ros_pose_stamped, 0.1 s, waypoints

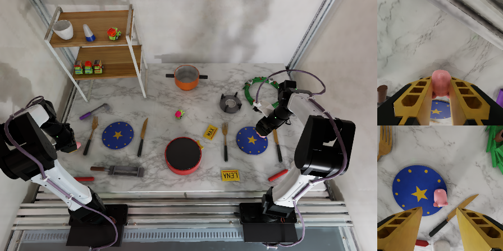R 332 -346 73, 13 9 -99, 62 -78 1, 55. L 269 465 34, -1 -2 -100, 90 44 -2, 22. Camera -109 -6 850, 50 -1 -86, -1 -100 1
right_pose: {position: {x: 0.3320, y: -0.3463, z: 0.0730}, orientation: {x: -0.941, y: -0.329, z: -0.075, w: 0.023}}
right_gripper: {position: 0.0553}
left_pose: {position: {x: 0.2689, y: 0.4655, z: 0.0342}, orientation: {x: -0.530, y: -0.848, z: 0.010, w: 0.001}}
left_gripper: {position: 0.0215}

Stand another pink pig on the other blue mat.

right_pose: {position: {x: 0.3317, y: -0.3461, z: 0.0729}, orientation: {x: -0.941, y: -0.328, z: -0.076, w: 0.019}}
right_gripper: {position: 0.0564}
left_pose: {position: {x: 0.2689, y: 0.4647, z: 0.0421}, orientation: {x: -0.530, y: -0.848, z: -0.001, w: -0.005}}
left_gripper: {position: 0.0185}
